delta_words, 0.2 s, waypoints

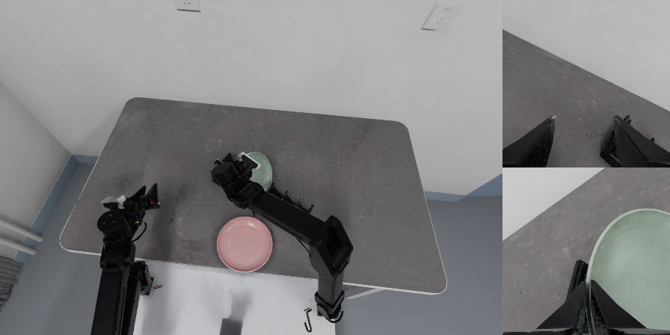R -25 786 493, 1 51 86, 81 50 -30, 3. L -309 770 389, 20 15 97, 87 -48 -10, 44. Camera 978, 2 85 52, 100 -2 0

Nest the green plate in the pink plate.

R left 5 up 25 away 5 tipnear 1 close 3 L right 1 down 2 cw 1 open 1
